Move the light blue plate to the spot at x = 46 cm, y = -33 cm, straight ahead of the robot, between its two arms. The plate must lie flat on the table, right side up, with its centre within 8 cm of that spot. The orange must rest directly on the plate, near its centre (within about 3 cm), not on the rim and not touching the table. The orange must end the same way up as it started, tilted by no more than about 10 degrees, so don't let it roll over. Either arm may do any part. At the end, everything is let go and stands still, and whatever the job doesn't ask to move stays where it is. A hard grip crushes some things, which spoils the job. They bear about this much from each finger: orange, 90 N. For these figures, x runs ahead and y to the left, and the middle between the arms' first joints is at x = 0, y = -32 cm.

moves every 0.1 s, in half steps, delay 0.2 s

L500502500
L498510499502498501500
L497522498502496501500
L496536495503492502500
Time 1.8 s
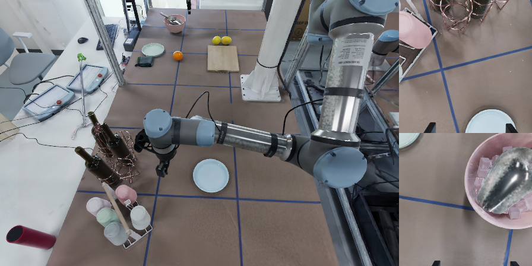C554 R478708713501600493490507599088 L466689350499599512531489595087

L498550493505490504500
L499564492509486505500
L505578491511484506500
L511588489514482505500
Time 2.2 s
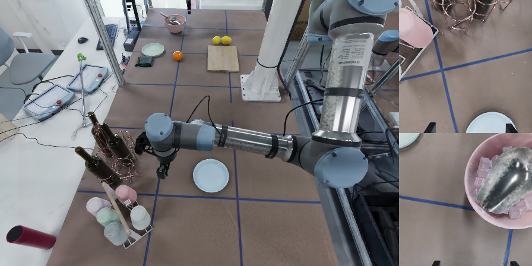C554 R478708713501600493490507599088 L466692349497599513528488595087

L521596489515480504500
L534602486516480502500
L547606485519478502500
L561608484520478500500
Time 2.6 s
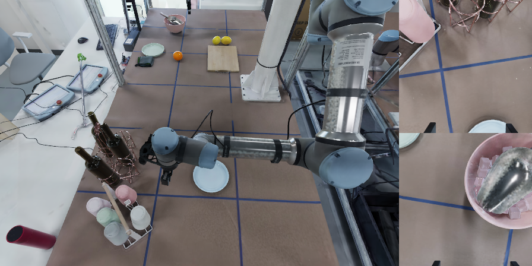C554 R478708713501600493490507599088 L467702348494598517522484596087

L576606483521476499500
L591602484522478497500
L605596482524478495500
L617590482523478493500
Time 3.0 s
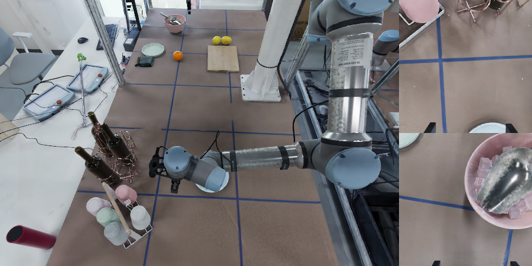C554 R478708713501600493490507599088 L473715346492597524513477596087

L626580481523480493500
L633572478523480490500
L635562478521482489500
L635552478520484490500
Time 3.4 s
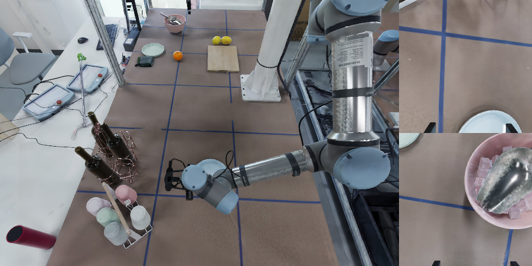C554 R478708713501600493490507599088 L486726344491594533503467594087

L630542479519486489500
L620532481516488489500
L606524483513490490500
L587518486512492491500
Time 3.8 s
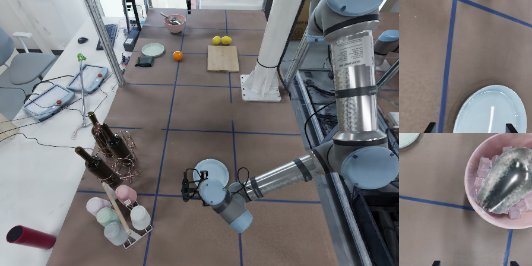C554 R478708713501600493490507599088 L502733341492591540495459591087

L564512489508494493500
L540508493505496496500
L524504495
L512502497
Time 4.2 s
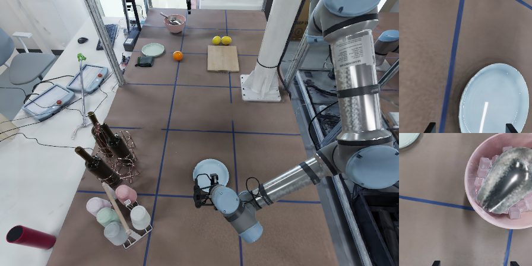C554 R478708713501600493490507599088 L513736340494589544490455589087

L506500499
hold
hold
hold
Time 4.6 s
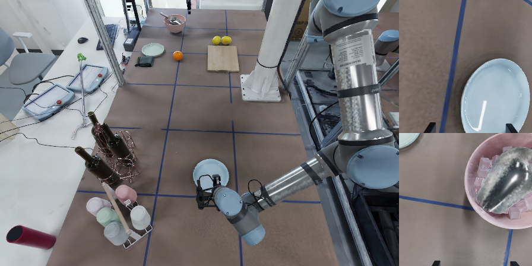C554 R478708713501600493490507599088 L515736339494589545489455588087

hold
L499512502500500500460
L495524504500500500460
L492534504500500500460
L489534504
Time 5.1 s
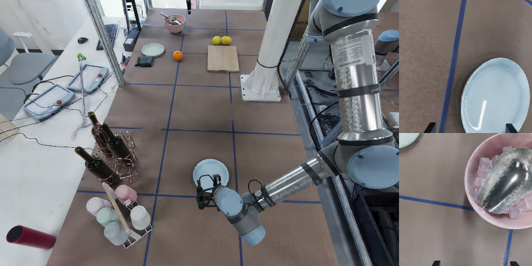C554 R478708713501600493490507599088 L515736339494589545489454588087

L490538507500500500460
L488540509500500500468
L489544511500500500477
L490538510500500500477
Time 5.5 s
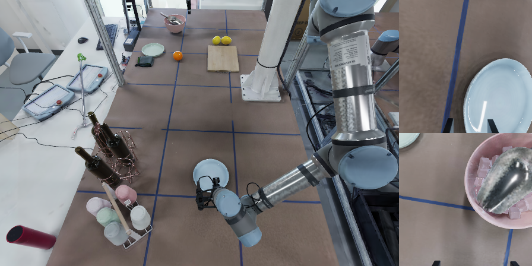C554 R478708713501600493490507599088 L515740340495589545489454588047

L491536511500500500492
L493532512
L494526511
L494522511
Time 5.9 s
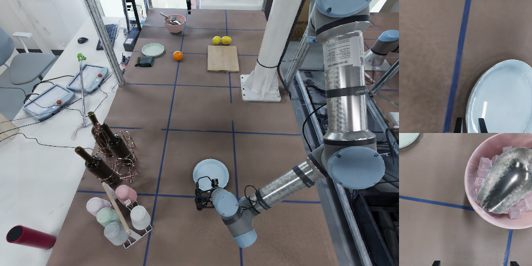C554 R478708713501600493490507599088 L514745341495589545489454588024

L495514509499500502476
L495510506499500502476
L496506505499500502476
L498504503
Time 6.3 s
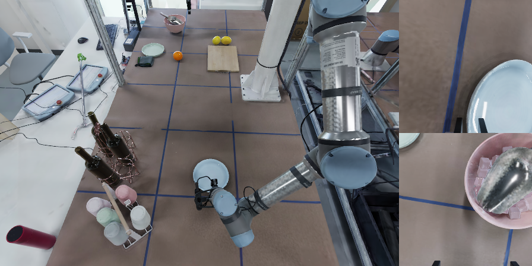C554 R478708713501600493490507599088 L513748342495589545489455588024

L496502502500500500492
hold
L498486506
L497472510
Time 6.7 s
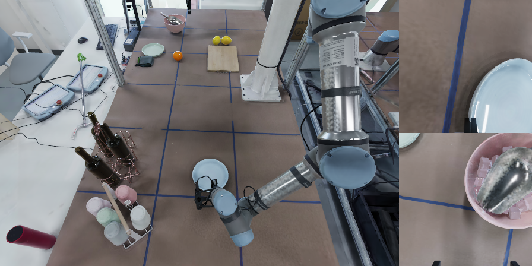C554 R478708713501600493490507599088 L513748342494589545489455589003

L494448531
L493428548
L492412570
L490400588
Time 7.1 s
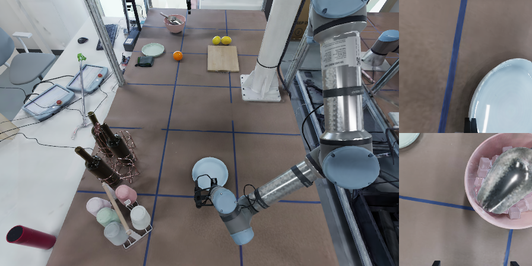C554 R478708713501600493490507599088 L513746344495589545489455589003

L489396600
L487394609
L488394614
L487394616
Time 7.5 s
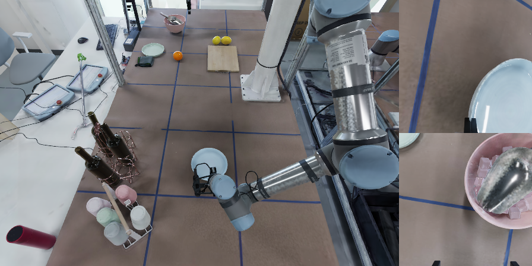C554 R478708713501600493490507599088 L512735353495589545489455589003

L487396619
L487398619
L490408608
L491420597
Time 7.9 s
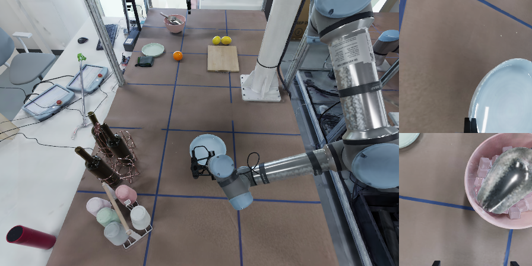C554 R478708713501600493490507599088 L510723367495589545489455589003

L495444569
L496464545
L499480524
L499488512
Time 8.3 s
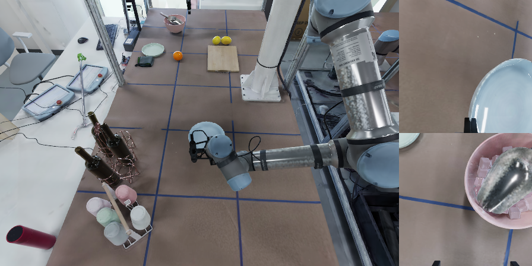C554 R478708713501600493490507599088 L509713379495589545489455588003

L499494504
L500496503
hold
hold
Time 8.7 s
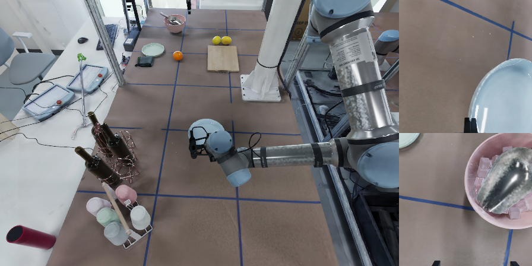C554 R478708713501600493490507599088 L508711381495589545489455588003

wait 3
L487506510
L457524545497502500497
L415548601496502499497
L374580673493502500497
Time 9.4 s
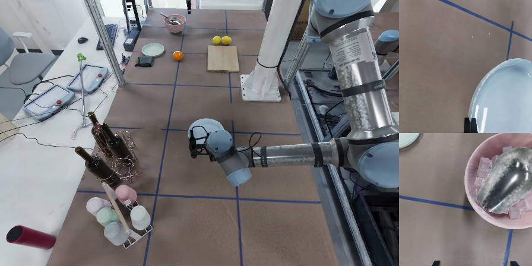C554 R478708713501600493490507599088 L508711382495589545489455588003

L392570657493502500497
L377590726493502500497
L412570680
L405588758
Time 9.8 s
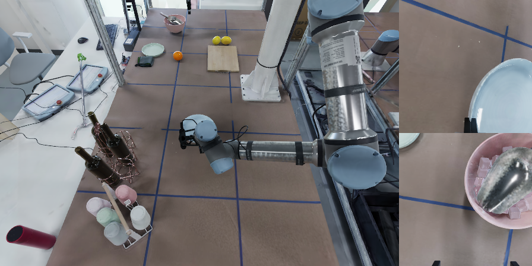C554 R478708713501600493490507599088 L496718397495590543490457590003

L432568707
L437584792
L458564732
L474574816
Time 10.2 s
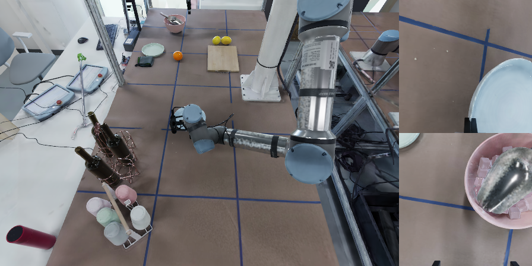C554 R478708713501600493490507599088 L485727423495591541491458590003

L488556748
L513558821502498501497
L518542749
L542540803504498501497
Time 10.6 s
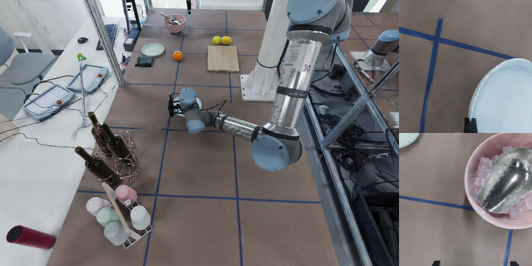C554 R478708713501600493490507599088 L480735455495591541491459591003

L538528729
L560522760506498499497
L550514695
L559510699506498499497
